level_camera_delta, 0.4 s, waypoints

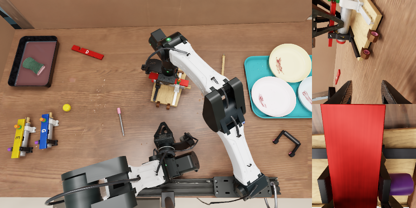R 29 733 361, -2 100 1, 24 -1 97, 37. L 13 730 156, -7 40 91, 22 90 -38, 30. Camera 795, -2 95 32, 100 3 0

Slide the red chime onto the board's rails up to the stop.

R510511524499499498499 L500500500500500500501
